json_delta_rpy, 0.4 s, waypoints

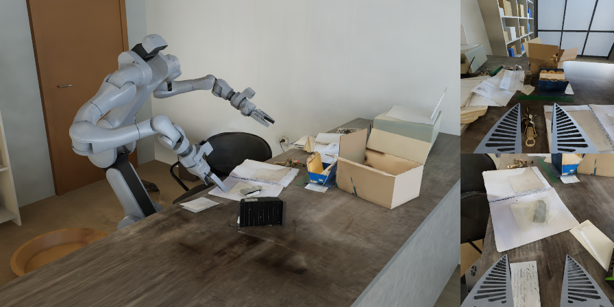R 342 -100 93, 31 52 -79, 89 -46 5, 104. L 421 457 230, 87 -12 -47, -14 -99 0, 60. Camera 987 -1664 856, -33 88 -34, 94 35 0

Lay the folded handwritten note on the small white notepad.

{"right": {"position": {"x": -88.2, "y": -85.3, "z": -11.5}, "rotation": {"roll": -7.9, "pitch": 6.4, "yaw": 4.6}, "grip": 1.00}, "left": {"position": {"x": 0.1, "y": -0.2, "z": 0.1}}}
